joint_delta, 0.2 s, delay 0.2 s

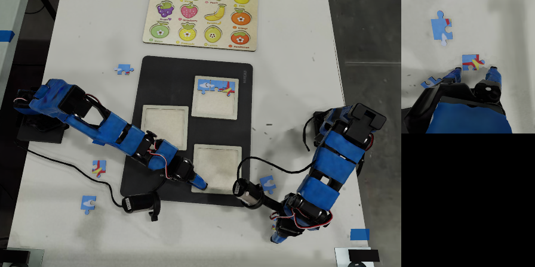R joints -58 18 1 70 16, -213 -205 32, -1 2 -100, -96 26 2, 47. L joints 22 53 -17 -6 3, -152 -40 28, -33 -80 -50, 19 46 -87, 2. Camera -266 -31 681, 33 1 -94, 7 -100 2

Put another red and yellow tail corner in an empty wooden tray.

R485503503496500499 L498512500506501499
